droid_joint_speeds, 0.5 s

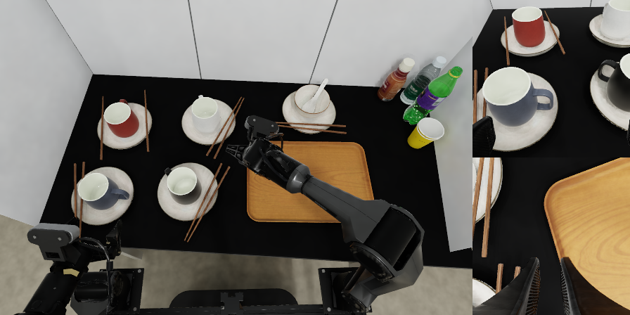R joints 50 101 -78 -21 54 75, 324 -55 126, 45 4 -89, -26 -95 -17, 16. L joints -1 2 -29 -3 61 3, 122 297 193, 86 -7 -50, -7 -100 2, 100. Camera -25 -16 832, 44 0 -90, 0 -100 0

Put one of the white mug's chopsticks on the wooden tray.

[0.07, 0.52, -0.67, 0.06, 0.22, 0.10, 0.84, 0.00, 0.00, 0.00, 0.00, 0.00, 0.00, 0.00]
